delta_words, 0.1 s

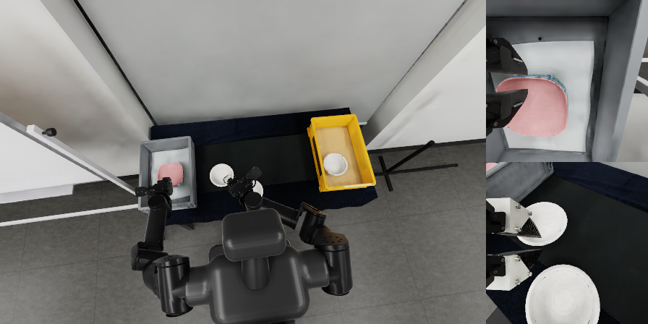R -107 1428 405, -27 90 33, 59 43 -69, 26. L -425 1410 390, -5 94 34, -14 -34 93, 25. Camera 1477, -2 94 35, 100 2 0

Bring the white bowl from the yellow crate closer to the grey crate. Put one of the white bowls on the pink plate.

R right 2 up 6 near 2 tipaway 0 open 1 L right 1 up 9 near 4 tipaway 0 open 1
